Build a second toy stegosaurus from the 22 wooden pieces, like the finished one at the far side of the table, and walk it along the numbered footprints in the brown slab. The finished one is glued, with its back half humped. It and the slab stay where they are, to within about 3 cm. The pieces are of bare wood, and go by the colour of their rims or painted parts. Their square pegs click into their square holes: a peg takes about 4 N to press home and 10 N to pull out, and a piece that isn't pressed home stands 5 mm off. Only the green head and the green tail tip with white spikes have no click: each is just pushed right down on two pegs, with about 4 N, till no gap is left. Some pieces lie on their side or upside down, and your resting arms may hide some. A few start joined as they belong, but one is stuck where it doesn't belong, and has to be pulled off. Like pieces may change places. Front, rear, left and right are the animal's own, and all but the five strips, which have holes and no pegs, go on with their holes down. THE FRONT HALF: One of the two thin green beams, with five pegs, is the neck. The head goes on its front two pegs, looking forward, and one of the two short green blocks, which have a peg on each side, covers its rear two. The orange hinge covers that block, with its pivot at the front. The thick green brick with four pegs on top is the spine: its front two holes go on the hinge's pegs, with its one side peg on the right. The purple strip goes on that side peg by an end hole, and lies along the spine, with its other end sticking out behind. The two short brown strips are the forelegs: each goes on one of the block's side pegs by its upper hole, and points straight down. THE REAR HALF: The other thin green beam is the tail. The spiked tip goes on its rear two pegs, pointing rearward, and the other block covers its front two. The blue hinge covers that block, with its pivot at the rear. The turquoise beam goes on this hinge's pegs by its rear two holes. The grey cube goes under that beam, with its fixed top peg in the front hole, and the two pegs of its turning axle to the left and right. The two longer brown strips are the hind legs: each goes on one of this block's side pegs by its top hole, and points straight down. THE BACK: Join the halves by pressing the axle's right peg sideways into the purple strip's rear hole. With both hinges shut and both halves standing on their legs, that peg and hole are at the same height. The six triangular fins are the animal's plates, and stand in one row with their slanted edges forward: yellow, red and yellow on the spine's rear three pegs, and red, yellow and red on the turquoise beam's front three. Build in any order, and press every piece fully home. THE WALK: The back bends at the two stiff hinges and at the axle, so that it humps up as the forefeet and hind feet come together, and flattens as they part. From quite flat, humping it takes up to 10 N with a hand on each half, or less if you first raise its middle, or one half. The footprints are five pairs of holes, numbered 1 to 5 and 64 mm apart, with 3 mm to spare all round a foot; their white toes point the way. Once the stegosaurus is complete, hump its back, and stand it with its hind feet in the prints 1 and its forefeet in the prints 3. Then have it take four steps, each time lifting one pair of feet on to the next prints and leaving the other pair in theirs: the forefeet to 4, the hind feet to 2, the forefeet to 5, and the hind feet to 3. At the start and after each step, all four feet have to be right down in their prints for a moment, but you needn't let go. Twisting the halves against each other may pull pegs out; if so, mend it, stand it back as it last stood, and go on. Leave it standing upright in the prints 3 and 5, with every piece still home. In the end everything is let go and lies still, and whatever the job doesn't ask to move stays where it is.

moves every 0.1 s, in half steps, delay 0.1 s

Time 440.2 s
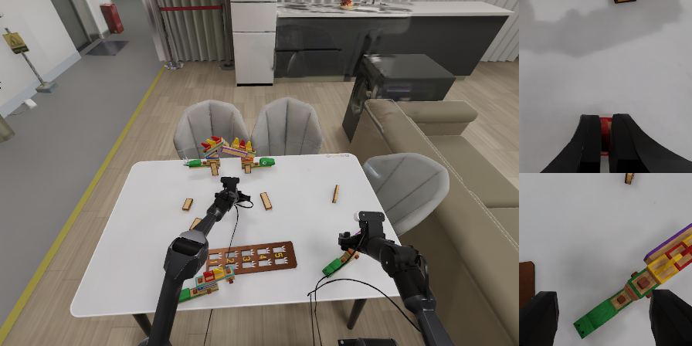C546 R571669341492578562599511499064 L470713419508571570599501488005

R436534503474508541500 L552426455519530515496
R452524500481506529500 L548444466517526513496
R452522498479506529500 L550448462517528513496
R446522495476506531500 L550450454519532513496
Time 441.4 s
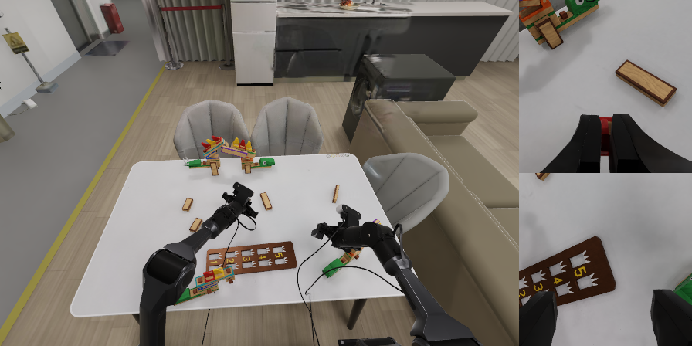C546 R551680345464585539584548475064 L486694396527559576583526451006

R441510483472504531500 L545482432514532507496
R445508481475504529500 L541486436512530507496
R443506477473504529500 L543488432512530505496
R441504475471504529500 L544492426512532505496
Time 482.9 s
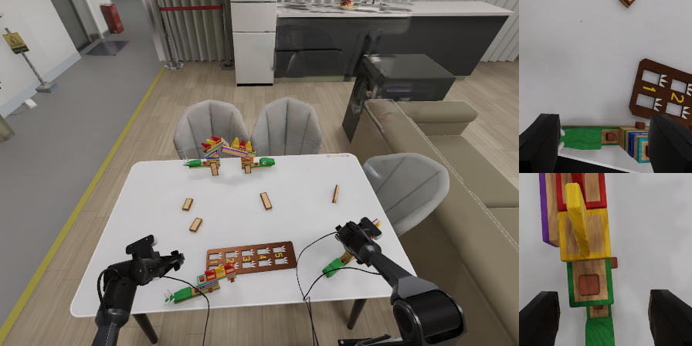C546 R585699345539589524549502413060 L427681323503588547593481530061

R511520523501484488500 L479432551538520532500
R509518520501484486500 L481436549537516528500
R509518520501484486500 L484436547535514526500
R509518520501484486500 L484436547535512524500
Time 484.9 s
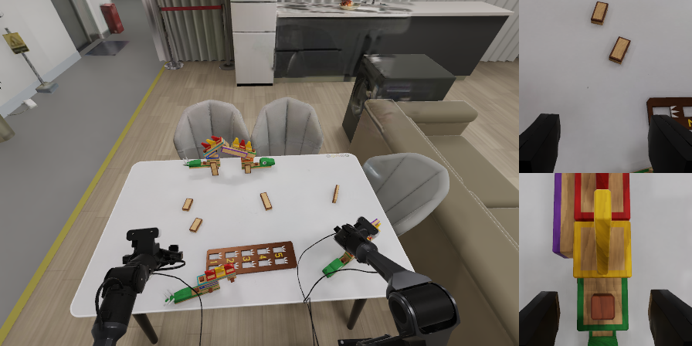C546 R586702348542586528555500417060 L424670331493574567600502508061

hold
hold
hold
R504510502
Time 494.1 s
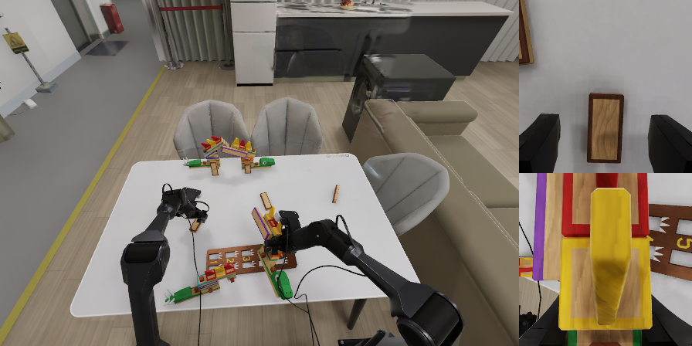C546 R509679335446582518583548527031 L429715387507596526596500472061

R456470508505504526490 L500504498
R456474508505504526490
R463478510503506524490
R469478510501508522490
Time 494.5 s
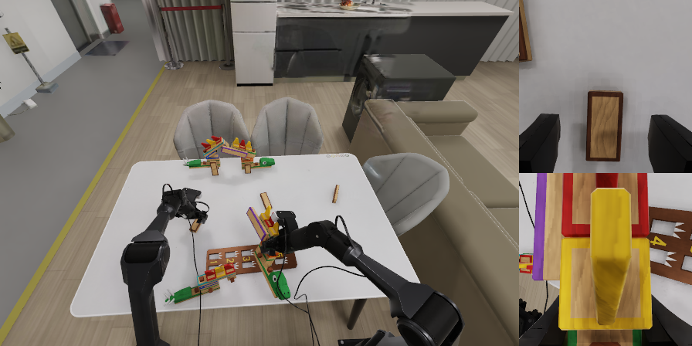C546 R506677335443580518580550532031 L429715386507596525596500472061

R473480511499510520490
R475480513499512520490
R475480513499512520490
R475480513499512520490
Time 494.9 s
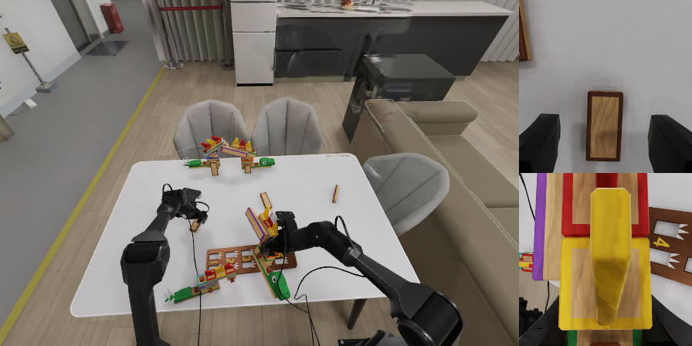C546 R505677335442579519580551532031 L429715386507596525596500472061

R478480509497510518490
R482484505497508514490
R488490501497504510490
R492494500498502506490
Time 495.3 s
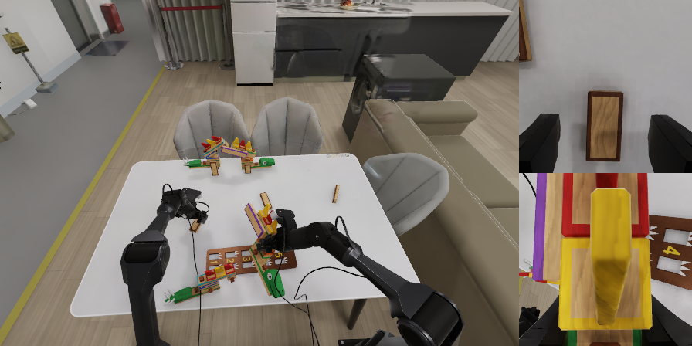C546 R503675336438575522578556529031 L429715386507596525596500472061

hold
hold
hold
hold
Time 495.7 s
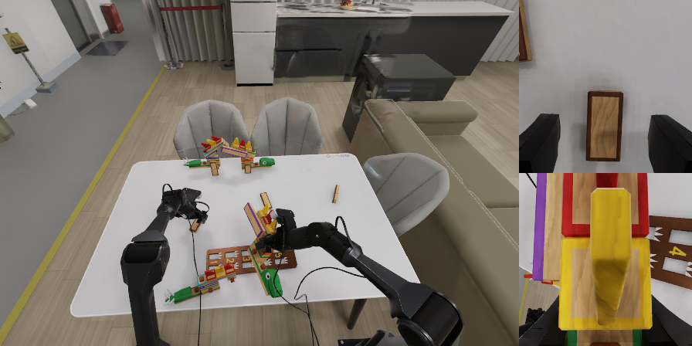C546 R502675336437574521577557528031 L429715386507596525596500472061

L500514504
L502526506
L502532508
L503530510
L501526510
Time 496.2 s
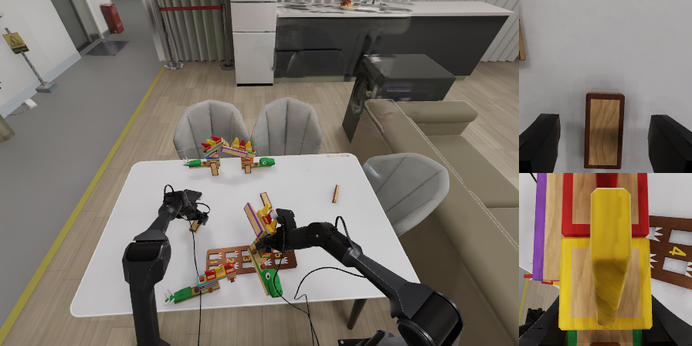C546 R502675336437574521577557528031 L430719387507597524596500471061

L502518508
L502514508
L502514508
L501518510
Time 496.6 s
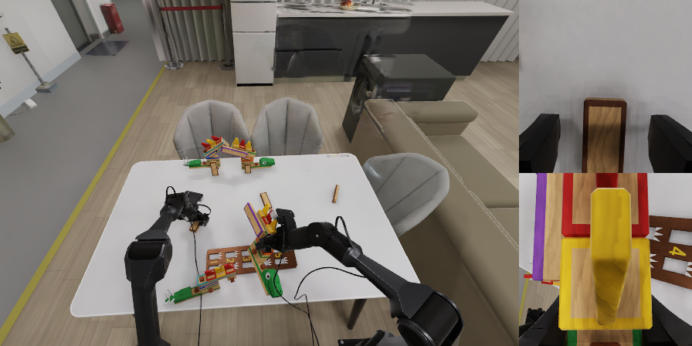C546 R502675336437574521577557528031 L430722387507597524596500472061

L501516510
L500510508
L500502508
L500498508
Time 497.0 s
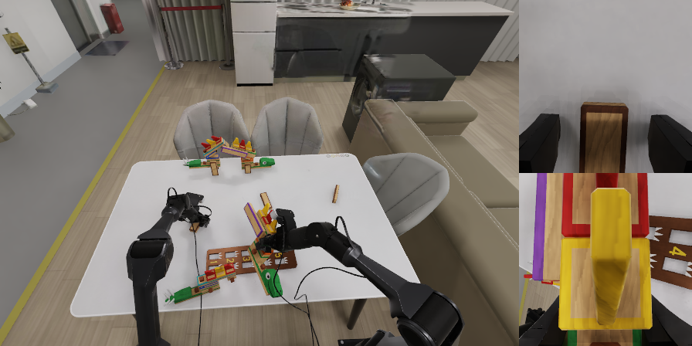C546 R502675336437574521577557528031 L430724387507597524596500472061

L500498506
L500498506
L500498506
hold
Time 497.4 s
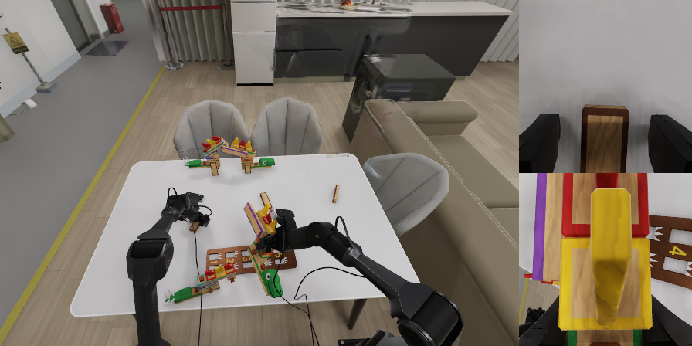C546 R502675336437574521577557528031 L430724388507597525596500472061

hold
hold
L500500500500500500460
L500500500500500500460
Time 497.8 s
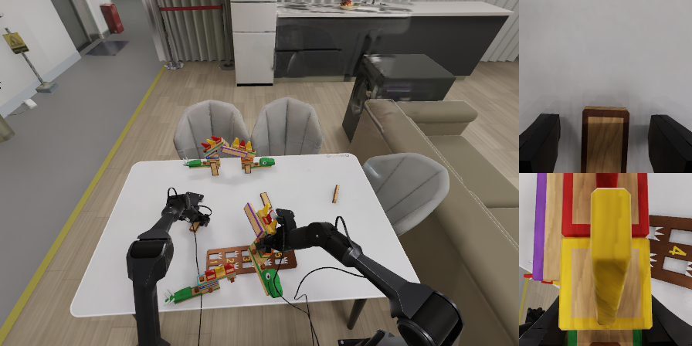C546 R502675336437574521577557528031 L430724388507596525596500472047

L500490500500500500460
L498480500500500500470
L492450504504498504471
L486420507510496506471
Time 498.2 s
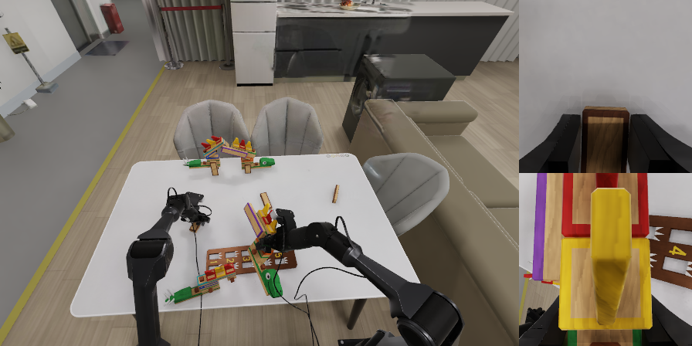C546 R502675336437574521577557528031 L430723388507596525596500472031

L471400515521490515490
L459392522531486522490
L455400526537484524490
L454410530541486524490
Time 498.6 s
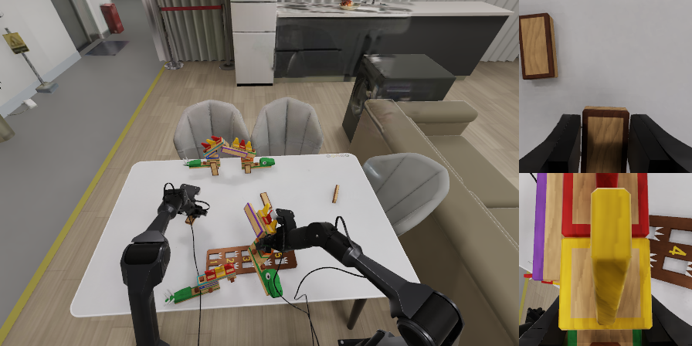C546 R502675336437574521577557528031 L426708391497592538597512478031

L458414530543488520490
L462412532547490520490
L470404531551494519490
L476400531553498517490
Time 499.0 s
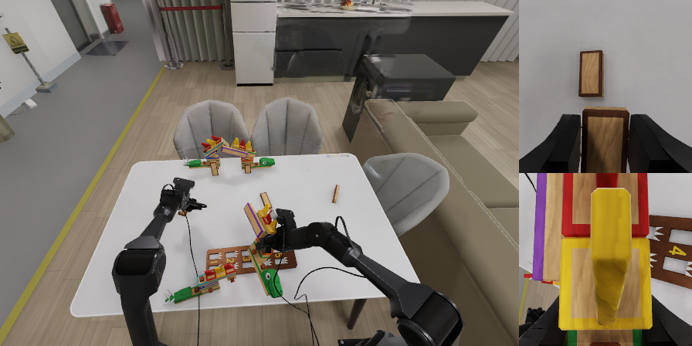C546 R502675336437574521577557528031 L420696395485581556596526488031

L491394528553504513490
L501392526554508511490
L517392519554514507490
L529392513554520503490
